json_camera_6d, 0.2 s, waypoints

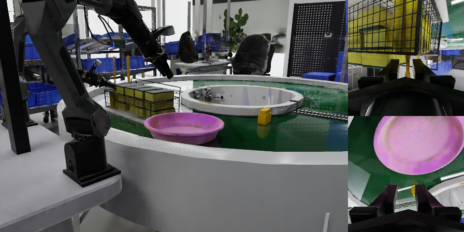R -23 -131 914, 52 73 45, -39 -27 88, 27. L -282 -142 1404, 92 29 27, -20 -24 95, 22. Camera 327, 0 -97 -25
{"right": {"position": [-0.023, -0.131, 0.914], "rotation": [-0.763, 0.629, -0.147, -0.389, -0.267, 0.882], "gripper": 0.027}, "left": {"position": [-0.282, -0.142, 1.404], "rotation": [-0.338, 0.927, 0.161, -0.204, -0.239, 0.949], "gripper": 0.022}}

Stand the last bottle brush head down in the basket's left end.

{"right": {"position": [-0.023, -0.130, 0.914], "rotation": [-0.765, 0.626, -0.154, -0.391, -0.260, 0.883], "gripper": 0.027}, "left": {"position": [-0.282, -0.142, 1.402], "rotation": [-0.335, 0.926, 0.176, -0.194, -0.251, 0.948], "gripper": 0.024}}
